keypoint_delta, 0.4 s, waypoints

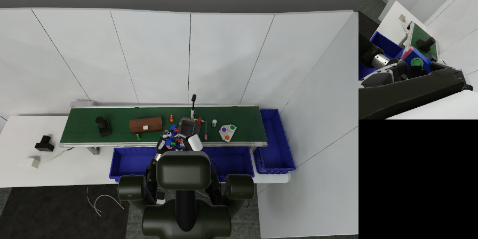R -46 995 433, -92 33 22, -5 -65 76, 37, tips -6 119 173, -8 175 178, -15 118 112, -34 121 109, -54 124 107. L -99 1023 490, 25 -97 -4, 23 1 97, 22, tips 5 130 167, 8 173 170, 20 125 109, 38 127 108, 58 129 106. Camera 1270, -2 86 51, 100 2 0

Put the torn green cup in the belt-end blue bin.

R498501500498475528502524472t501508497i501488496l500500500 L500500500495500479505500521t500500500i500500500
